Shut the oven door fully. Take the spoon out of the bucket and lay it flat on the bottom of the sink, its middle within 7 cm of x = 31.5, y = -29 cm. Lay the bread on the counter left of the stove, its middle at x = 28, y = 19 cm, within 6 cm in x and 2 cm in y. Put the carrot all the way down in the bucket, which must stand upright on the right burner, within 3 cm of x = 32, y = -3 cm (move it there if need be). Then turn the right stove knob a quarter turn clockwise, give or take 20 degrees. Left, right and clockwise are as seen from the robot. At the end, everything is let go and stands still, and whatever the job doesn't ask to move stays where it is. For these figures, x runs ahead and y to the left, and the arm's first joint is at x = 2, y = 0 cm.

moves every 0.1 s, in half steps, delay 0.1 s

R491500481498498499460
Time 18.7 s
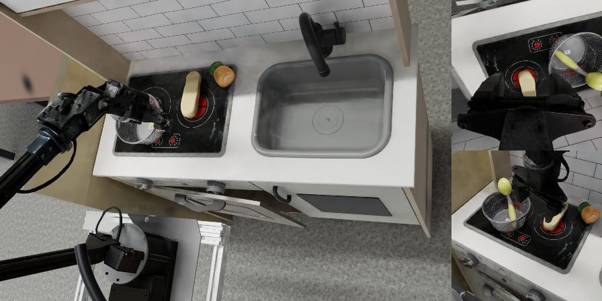C558 R392647327492598520407485533056

R480504459494496500460
R472506443493494497460
R465506434491494496478
R464508429490492498494
R477506456494494500500
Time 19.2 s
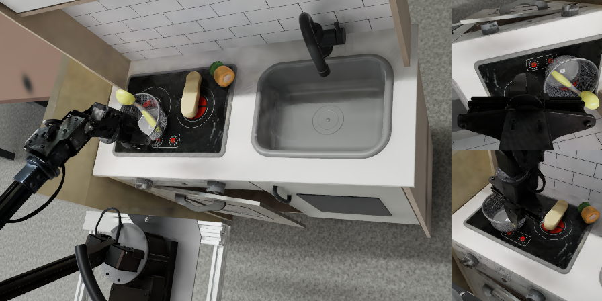C558 R385647315493598517406488531000

R478516459493494497500
R472526443489492495500
R466530434486490497500
R478520459490494498500
R486534471491492496500
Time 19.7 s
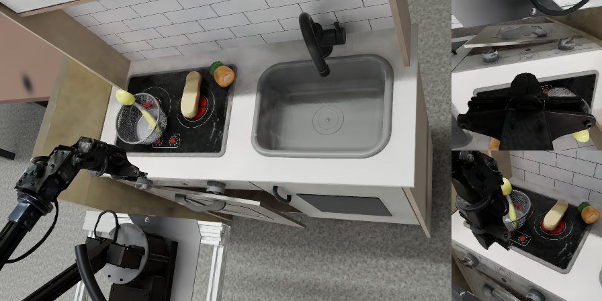C558 R379652304494599512404491527000

R485556468489492495500
R482568465489490495500
R488542476490492498500
R495548485488494497500
R498564495491494496500
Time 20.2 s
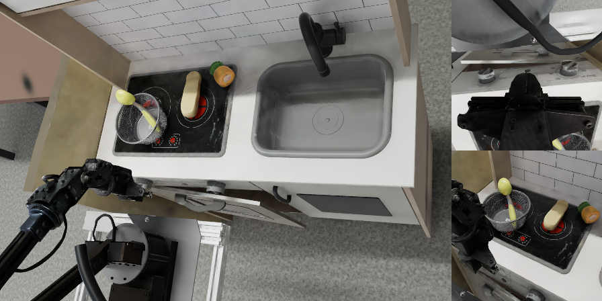C558 R376663300497600509403495523000

R497576486486492497500
R497552486488494497500
R498550484486496497500
R499564493489494495500
R498578484484492496500
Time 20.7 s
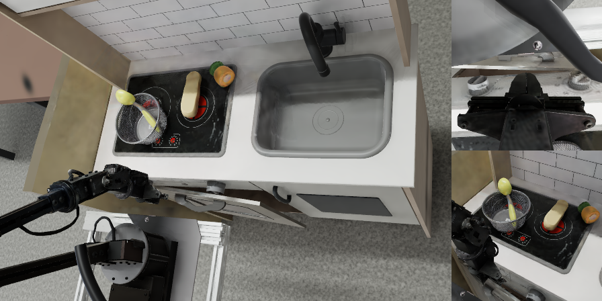C558 R375678300500600505402499519000

R498550484486494497500
R501550483486498498500
R502566490492498499500
R502578484487498499500
R500550489489496500500
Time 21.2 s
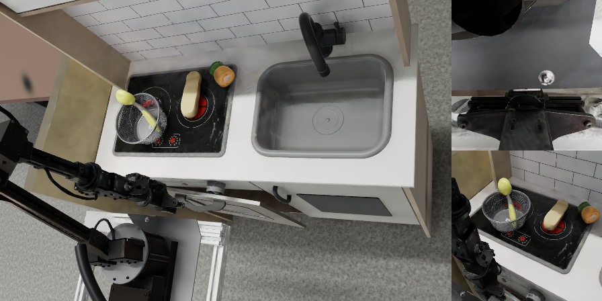C558 R375694298503600499402503517000

R500550489489498500500
R499564491492498499500
R500578485486500498500
R499550487490500498500
R499550487490500498500
